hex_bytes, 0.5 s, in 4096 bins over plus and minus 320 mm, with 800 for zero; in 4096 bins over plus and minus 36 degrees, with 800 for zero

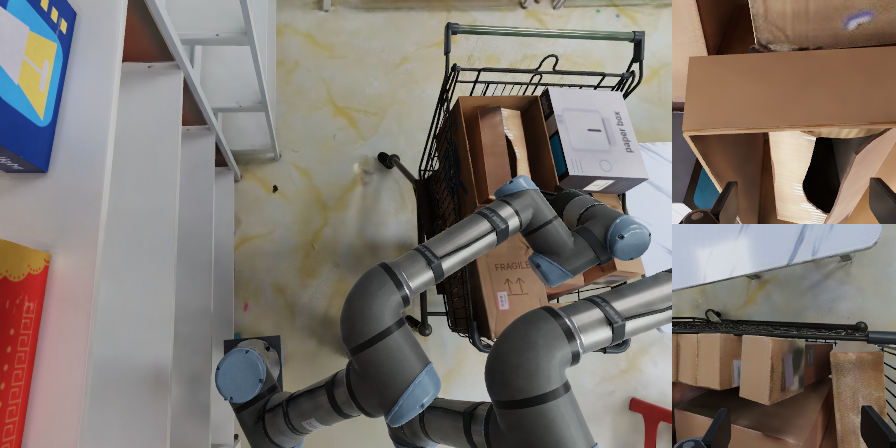R 821 864 88, 2 95 30, -6 31 -95, 88. L 557 922 352, -3 79 61, -100 -1 -3, 88. Camera 1863, 5 96 26, 100 -5 0

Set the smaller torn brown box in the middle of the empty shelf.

8008008008008008000007EC7E28B87ED7D67ED621
